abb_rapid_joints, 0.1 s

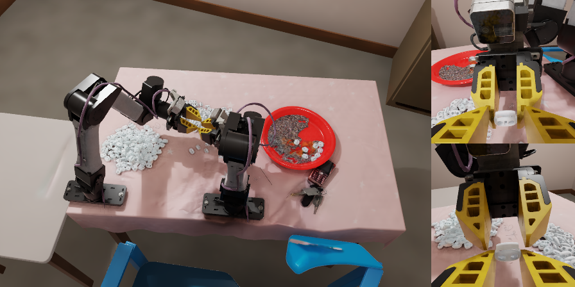R joints -9 86 10 48 -79 -28, 233 -101 112, 32 94 -10, 95 -32 -2, 20. L joints -28 108 42 43 77 24, 238 -82 128, -28 -95 -9, -96 29 -2, 30. Camera -462 -222 1162, 52 6 -85, 10 -99 0
T_ROB_R: MoveAbsJ [-8.7,86.4,9.5,47.6,-78.7,-27.5], vmax, fine, tool0;
T_ROB_R: g_MoveTo 20.3;
T_ROB_L: MoveAbsJ [-28.4,108.4,41.7,43.3,77.2,24.1], vmax, fine, tool0;
T_ROB_L: g_MoveTo 30.4;

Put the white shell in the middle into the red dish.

T_ROB_R: MoveAbsJ [-8.8,86.7,9.8,48.2,-78.8,-27.5], vmax, fine, tool0;
T_ROB_R: g_MoveTo 12.9;
T_ROB_L: MoveAbsJ [-28.6,105.4,42.3,40.9,76.7,23.6], vmax, fine, tool0;
T_ROB_L: g_MoveTo 30.0;
